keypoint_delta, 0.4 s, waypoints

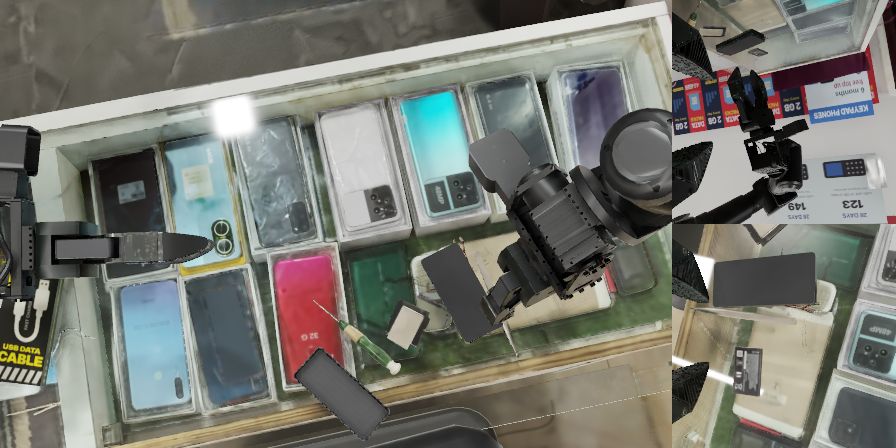R 217 1002 146, 6 99 -13, 89 0 46, 56. L -127 873 181, 100 3 3, 3 -99 -17, 58. Camera 1054, 0 97 23, 100 0 0

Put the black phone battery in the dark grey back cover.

R541502523495499497507499492 L500500500500496499499505501
